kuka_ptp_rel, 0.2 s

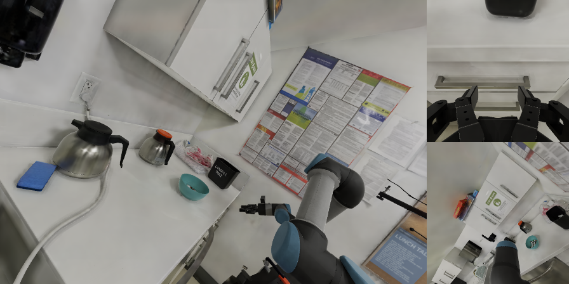R joints -244 -37 97 -148 -38 -92, 573 -416 -19, 69 37 -62, 46 -89 -1, 56. Camera 55 654 433, 71 -69 -15, -53 -66 52

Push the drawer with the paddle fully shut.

PTP_REL {A1 0.00, A2 0.06, A3 -0.16, A4 0.09, A5 -0.02, A6 0.00}
GRIP(55.7)
